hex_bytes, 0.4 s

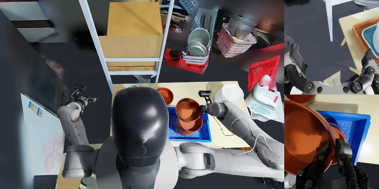R 413 987 383, -14 92 37, 99 12 7, 10. L -362 993 489, 20 58 79, 97 1 -25, 121. Camera 1246, 1 89 45, 100 -2 0

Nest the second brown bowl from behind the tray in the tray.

59F94B85D7F17F57F7FFF800800800800800800000
